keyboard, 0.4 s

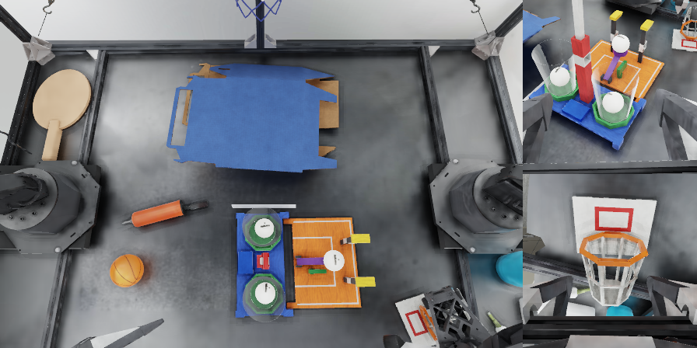R 346 619 -99, 38 91 14, -36 1 93, 80. L -123 454 -114, 80 31 52, 54 -1 -84, 80. Camera 688, -1 96 29, 100 1 0

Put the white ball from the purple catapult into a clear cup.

R> a35 r60 w13 i4 e20 j5 x6
